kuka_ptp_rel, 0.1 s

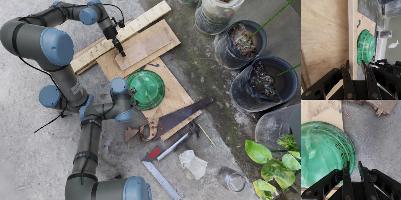R joints -24 -106 -114 -50 90 155, 327 121 68, 0 -1 -100, -100 0 0, 26. L joints -43 -109 -114 -90 56 59, 441 363 86, 3 -80 -60, 2 -60 80, 36. Camera 339 -129 1202, 9 15 -99, 86 -52 0

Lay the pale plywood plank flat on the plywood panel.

R: PTP_REL {A1 -0.33, A2 3.64, A3 -1.69, A4 1.77, A5 -0.90, A6 0.61}
R: GRIP(50.5)
L: PTP_REL {A1 0.06, A2 -0.14, A3 -0.11, A4 0.50, A5 0.08, A6 0.02}
L: GRIP(77.1)
